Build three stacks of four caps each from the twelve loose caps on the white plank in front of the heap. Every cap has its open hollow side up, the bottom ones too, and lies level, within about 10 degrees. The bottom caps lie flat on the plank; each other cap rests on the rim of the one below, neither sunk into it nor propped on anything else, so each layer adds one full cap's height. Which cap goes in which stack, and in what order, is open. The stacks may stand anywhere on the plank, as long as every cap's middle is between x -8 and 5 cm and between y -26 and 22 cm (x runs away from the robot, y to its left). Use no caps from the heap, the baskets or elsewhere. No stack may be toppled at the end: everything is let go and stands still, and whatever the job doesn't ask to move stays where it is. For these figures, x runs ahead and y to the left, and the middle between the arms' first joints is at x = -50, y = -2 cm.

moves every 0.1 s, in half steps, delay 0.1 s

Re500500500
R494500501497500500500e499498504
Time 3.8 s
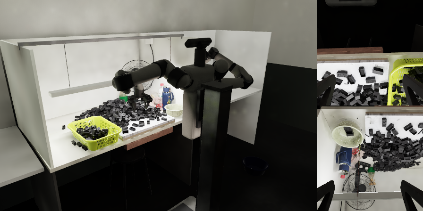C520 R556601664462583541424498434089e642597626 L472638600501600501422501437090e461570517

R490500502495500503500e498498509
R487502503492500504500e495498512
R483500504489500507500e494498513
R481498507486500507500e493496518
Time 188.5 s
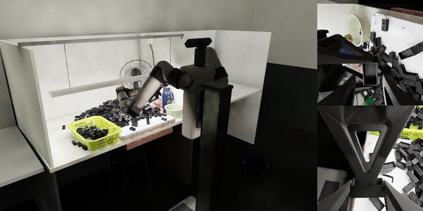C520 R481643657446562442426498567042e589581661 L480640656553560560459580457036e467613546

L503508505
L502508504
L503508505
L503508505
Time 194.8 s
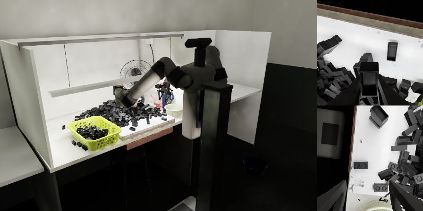C520 R509652686475594476427498568057e595568660 L459662639518596522438528427021e461600546

R507510511505500494500 L494508498493500505500
R509514518506500492500 L490514497492500506500
R511520522508502491500 L488516495491500508500
R511520522508502491500 L489516494491500508500
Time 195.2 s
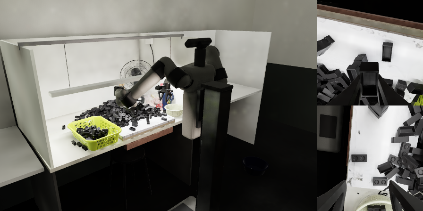C520 R511654689479596480427498568057e594568660 L458664638515597517437523426021e461601548

R510522519508500491500 L489516494492500509500
R510522519508500491500 L488516495492500509500
R512522520506500489500 L489518494490500509500
R508514512504500493500 L493510496492500506500
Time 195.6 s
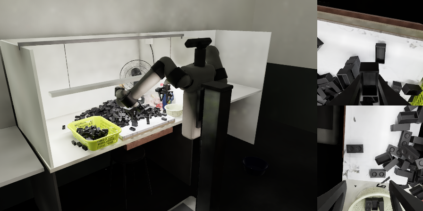C520 R512658694485598487427498568057e591569660 L456668637510599512436516425021e462601549

R505516509505502494500 L493508499495500506500
R507522514506500492500 L490512499494498508500
R507526516508500491500 L493520496491498508500
R507526516508500491500 L494520498491500508500
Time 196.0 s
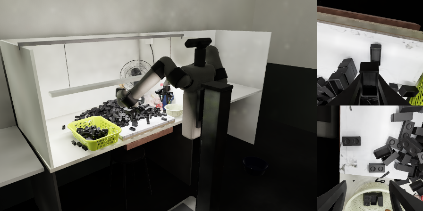C520 R513661697489599491427498569057e589571660 L455671636506599508436510424021e462602551

R504526517506500492500 L493518496491500508500
R506526518506502492500 L491516498491500508500
R507526519508502491500 L491516498491500508500
R505518509505500494500 L493508499495500506500
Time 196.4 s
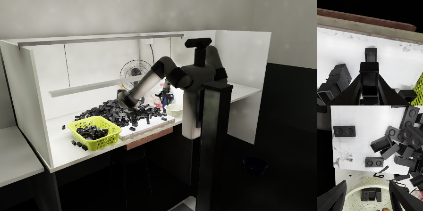C520 R514665701494600497427498569057e585573661 L455676635502600502436503424021e463603553

R501518506505500494500 L497506500
R498524512506500492500 L496508499
R498528512506500492500 L497510500
R498526509505500494500 L500512500
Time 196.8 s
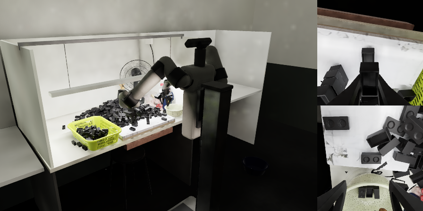C520 R515669704499600502427498569057e582575660 L454677635499600500435500424021e464604554

R498522509505502494500 L502510501
R499520510505502494500 L500508503
R499518507505500494500 L499508502
R499516507504500495500 L499508502
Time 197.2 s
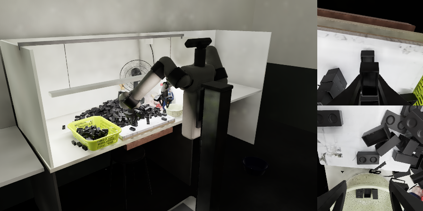C520 R514673706503600505428498569057e578578660 L454679635499600500436499423021e464605555

R501516506504500495500 L500506503
R501514506504502495500 L500504503
R499512504 L502504501
R500512500
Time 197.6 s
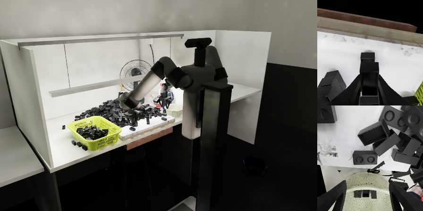C520 R514675708506600508428498569057e576579660 L454681635499600500436499423021e465605555

R503512500
R502512501
R500512500
R497510500
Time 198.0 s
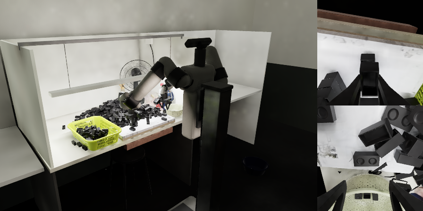C520 R515677708507599508428499570057e575581659 L454681635499600500436499423021e465606555

R496508502
R497508503
R496508502
R496510502
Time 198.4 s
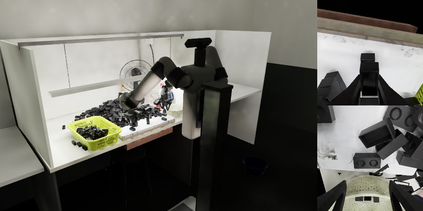C520 R515679708508599508429500570057e574582659 L454681635499600500436500423021e465606555

R496510502
R496510502
R494506501
R494502501
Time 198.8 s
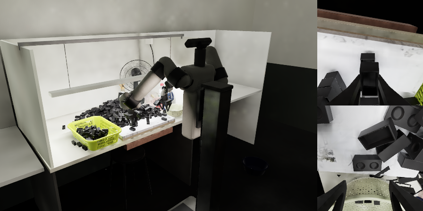C520 R515681708508599508429500570057e574583659 L454681635499600500436500423021e465606555

R494500501
R494500501
R496500502
hold
hold
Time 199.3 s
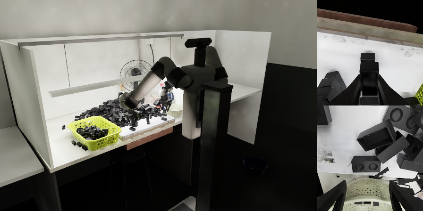C520 R515681708507599508429499570057e574583659 L454681635499600500436500423021e465606555

hold
R498506499 L499502502
R500512497 L497506503
R499516494 L496506505
R501516496 L499506504
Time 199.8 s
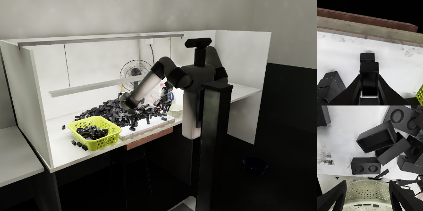C520 R515682708507599508429499570057e573584659 L453682635499600500436500423021e465606556

R498512496 L499504504
R498510499 L499504504
R498508499
R500508500 L500502500
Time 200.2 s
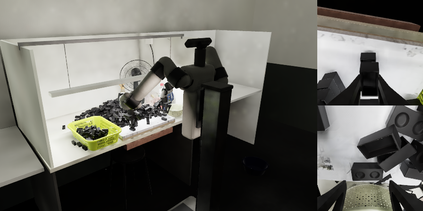C520 R515685707507599508429499570057e573585659 L453683636499600500436500423021e465606557

R500510500
R500510500 L500502500
R498508499 L500504500
R498508499 L503504500
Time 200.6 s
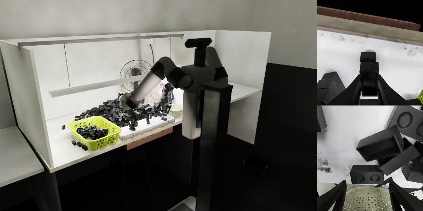C520 R515686707507599508429499570057e572587658 L453683636499600500436500423021e465607557

R498508499 L503504500
R500510500 L503504500
R500510500 L500504500
R498510499 L500504500
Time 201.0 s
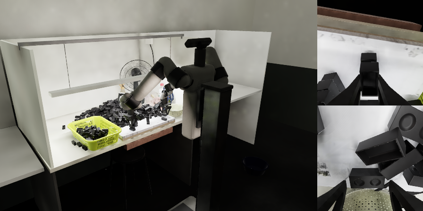C520 R515688707507599508429499570057e571588658 L453684636499600500436500424021e466607557

R498506499 L501504498
hold
hold
hold
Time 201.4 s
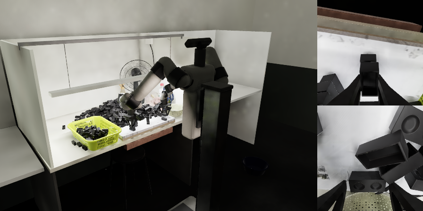C520 R515689707507599508428499570057e571588658 L453684636499600500436500423021e466607558

hold
R499500502500498500495 L500504500
R498500499500498500495 L500506503
R500500500500500500490 L502506501
R498500499500500500490
R498500499500500500490
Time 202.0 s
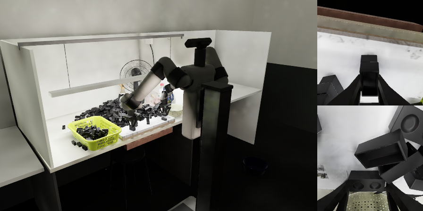C520 R515689707507599508428499569047e571588658 L453685636499600500436500423021e466607558

R500500500500500500490
R501500498500500500490
R501500498500500500490
R500500500500500500495
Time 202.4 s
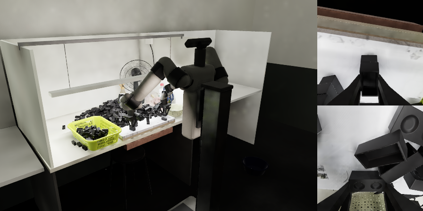C520 R515689707507599508428499569041e571588658 L453685636499600500436500423021e466607558

R500500500500500500495 L500502500498500499517
R500500500500500500495 L500502500498498499517
R500500500500500500505 L500500500499498502511
hold
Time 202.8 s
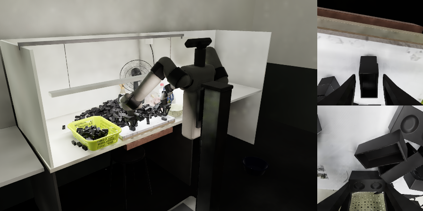C520 R515689707507599508428499569041e571588658 L453686636500600500436500423037e466608558

hold
hold
R504498501 L498494499
R509494502 L494492495
R510468498 L494468492
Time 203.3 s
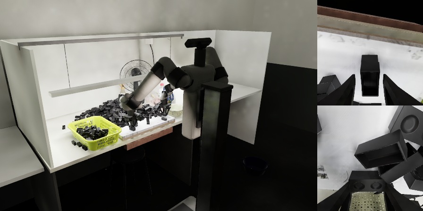C520 R515689707507599508428499569041e571588658 L453685637500600500436500423037e466607558

R509444492 L494444492
R511440478488510505500 L494438501507498488500
R512450463474518512500 L497450503515492473500
R517464452466520513500 L501460498517490467500
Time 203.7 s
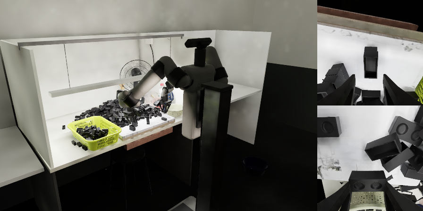C520 R514680703502600502429500570041e577582660 L454676637506600504437507422037e463603555

R518468447464520512500 L501466496517488467500
R506466445466518513500 L503464500517488467500
R502466442466518513500 L506464499517490464500
R500468443464518515500 L509466502517490464500
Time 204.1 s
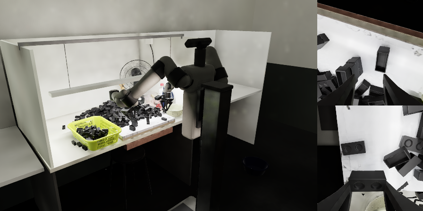C520 R515673693490597480438510578041e586579661 L455668637529594517448531421037e462601552

R500468443464518515500 L509464505518488466500
R498468443464516515500 L511464506518488466500
R493468442463514513500 L510466503518488466500
R489468444464514515500 L512466505518488466500
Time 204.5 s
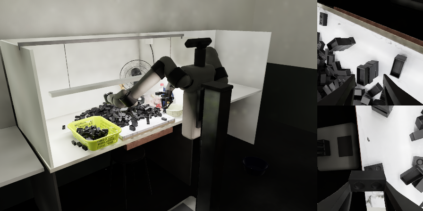C520 R513666682475588460446522581041e592578661 L458660639549581531464552423037e461601551

R485466443463514516500 L513466506517490464500
R482466443463514516500 L515466507517490464500
R479466446463512516500 L517466511518488466500
R483472458470508514500 L519474511515492473500
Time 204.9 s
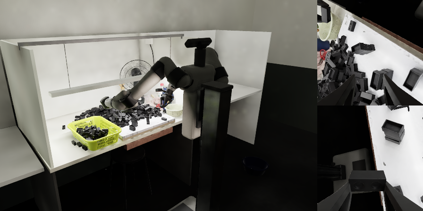C520 R509659672460572444451535580041e597579660 L461653640564563544484567428037e462602550

R488480467478506511500 L512484505509494479500
R489482470482504509500 L508484506510494482500
R486480470481504510500 L512484507510494482500
R491484480486504507500 L511490506506496487500
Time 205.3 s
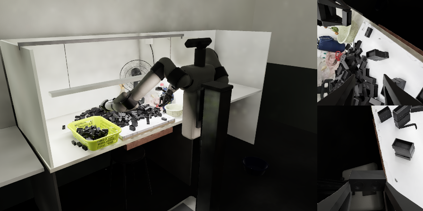C520 R505656666452560436452543577041e598581660 L463649642570550552497574433037e462604549

R491486482486504507500 L509490505507496488500
R487482478484504507500 L512486507508496484500
R482480475481504510500 L516486508511496481500
R482480472481504510500 L515486510510496482500e510524501
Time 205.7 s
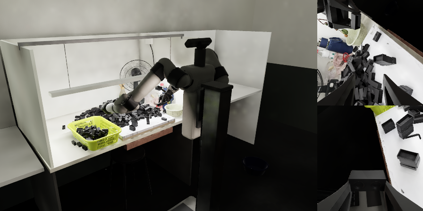C520 R503653663447552433452547574041e599583660 L465647643572541556506577436037e463606549

R487486478486504507500 L511492506506496487500
R485486480486502507500 L511496506505496488500
R478480482484504510500 L512486510509496486500
R477480481481504513500 L514482514511496483500
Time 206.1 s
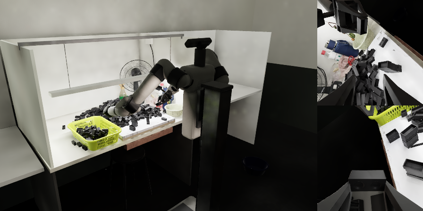C520 R501650661442543431452551571041e600585660 L468646644574531559515578440037e465609548

R477482478481504513500 L514484514511494481500
R485488480486502507500 L509486510509496486500
R483488486486502507500 L508492509509496486500
R476482491484504510500 L511490512511496483500
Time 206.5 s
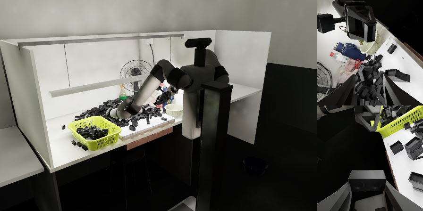C520 R497648658438533429451554568041e599588659 L470644646575521562524579444037e467612549

R471484488480504512500 L513494513510494482500
R478488489481502510500 L511494512508494484500
R482490490485502508500 L507492511507494485500
R483490496488502508500 L504492511505496491500e514520502
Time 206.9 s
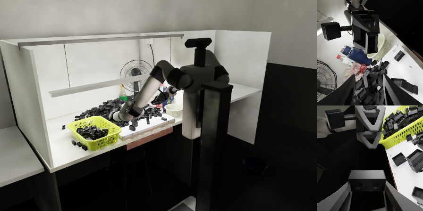C520 R492646657433521428449558564041e597592659 L473644648575509565534579449037e469616550

R483490502488502508500 L502496510e511518499
R485492503486500507500 L509500508
R487494500488500508500 L511498509
R487494500488500508500 L506498508
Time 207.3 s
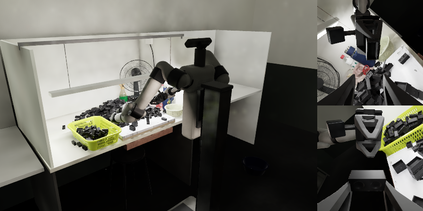C520 R488645658431514429448559562041e594595658 L474643650574506567538579452037e471618551

R490494499489500507500 L505498507
R489494501491500505500 L508498506
R490490499491500505500 L506498505
R490492499491500505500 L505498507
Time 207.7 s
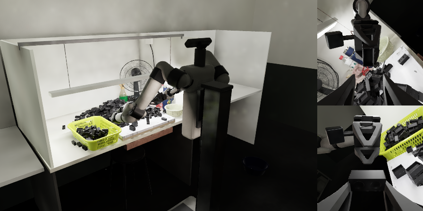C520 R486645659430508429447560559041e592598658 L475643650575506566537579451037e471619551

R494494498493500505500 L502496507
R497494495495500503500 L501496506
R495494491 L500496503
R493492489 L499496502
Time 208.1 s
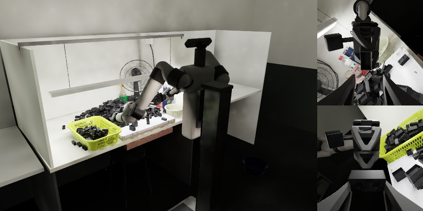C520 R485645659430506429446561558041e591599658 L476644651575506566537579451037e472619551

R492494488 L499496502
R493496489 L497496503
R493496489 L497496503
R493496489 L497496503
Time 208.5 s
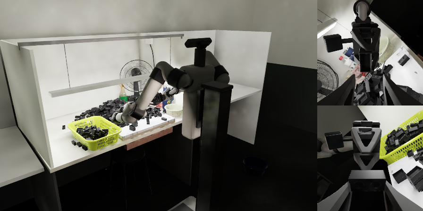C520 R484645658429505429446561558041e590600657 L476644651575506566537579451037e472619551

R492496488 L497496503
R493494486 L499496502e505508497
R495494488 L499496502e505510497
R498496490 L504502498
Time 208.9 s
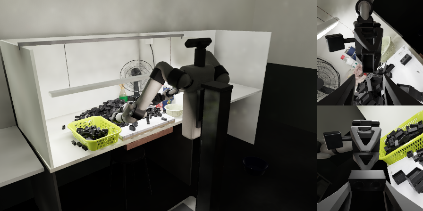C520 R483645658429505430446560559041e590600657 L475643651574506567538579452037e472620551

R499498492 L504504498
R499498492
R499496492
R499496492
R499496492
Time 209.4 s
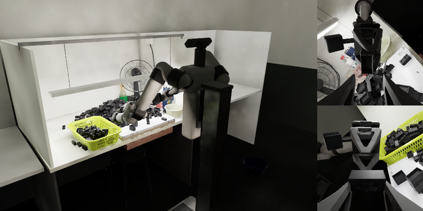C520 R483645658429505430446560559041e590600657 L475643651574506567537579452037e472620551

R499496492
R499496492
R499500494
hold
